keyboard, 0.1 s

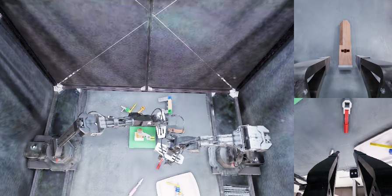R 115 1148 164, -24 94 -22, 88 11 -46, 23. L 168 1208 364, 63 78 2, 1 1 -100, 43. Camera 1256, 2 90 42, 100 -3 0

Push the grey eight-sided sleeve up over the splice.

L> d5 f6
